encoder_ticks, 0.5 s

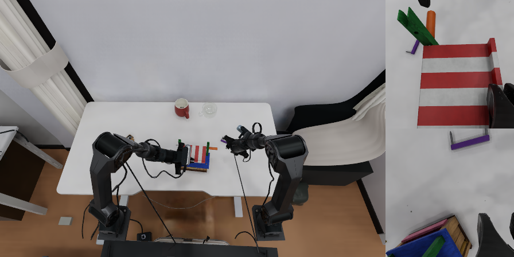R joints 12 109 -44 44 11 9, 334 -196 134, 30 22 -93, -55 -76 -36, 24. L joints -31 116 -42 66 -34 -3, 257 -1 156, 12 -72 -69, -96 9 -26, 5. Camera -135 -16 1090, 52 1 -85, 1 -100 -1
2185,3292,1549,2550,2172,2148,24,1695,3362,1567,2795,1659,2015,5

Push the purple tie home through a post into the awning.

2160,3302,1540,2606,2201,2165,23,1695,3362,1567,2795,1659,2015,0
